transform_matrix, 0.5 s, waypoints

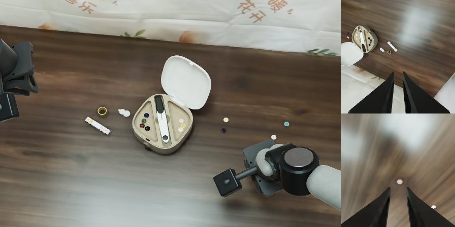R 390 -126 35, 0 -1 -100, 88 48 0, 28. L 449 334 232, 1 -29 -96, -28 92 -28, 14. Camera 21 21 1118, 42 5 -91, 12 -99 0
right matrix: -0.484 0.875 0.004 0.390 0.875 0.484 -0.009 -0.126 -0.010 -0.001 -1.000 0.035; gripper: 0.028
left matrix: -0.961 -0.277 0.008 0.449 -0.267 0.918 -0.292 0.334 0.073 -0.282 -0.956 0.232; gripper: 0.014

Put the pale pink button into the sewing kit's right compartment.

right matrix: -0.486 0.874 0.000 0.391 0.874 0.486 0.000 -0.124 0.000 0.000 -1.000 0.012
left matrix: -0.961 -0.277 0.009 0.449 -0.267 0.919 -0.291 0.334 0.073 -0.282 -0.957 0.232; gripper: 0.015
